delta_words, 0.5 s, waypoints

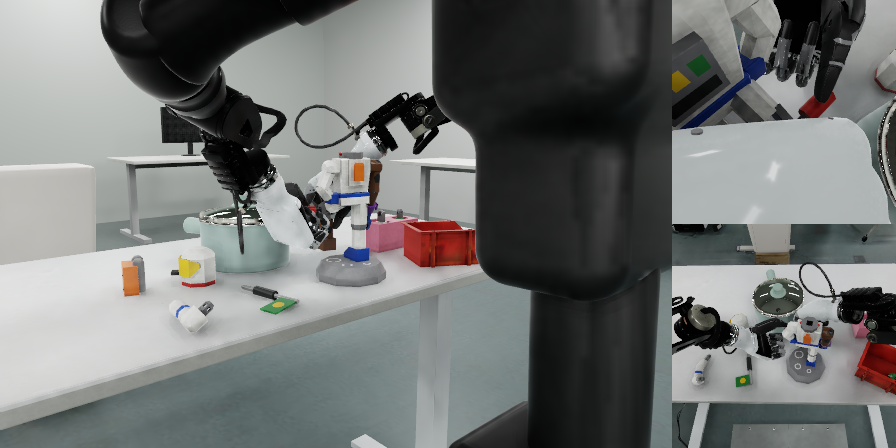R -17 170 916, -18 74 -64, -96 1 28, 22, tips -67 134 179, -67 173 195, -65 125 142, -84 131 131, -103 137 119. L -53 140 900, 21 -1 98, 2 100 1, 14, tips 38 118 194, 42 166 209, 45 124 155, 66 127 146, 87 134 139. Camera 254, 0 18 98, 100 0 0

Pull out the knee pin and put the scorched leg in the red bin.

R tipaway 0 close 22t500500500i500500500 L left 24 down 1 near 13 tipaway 0 close 14
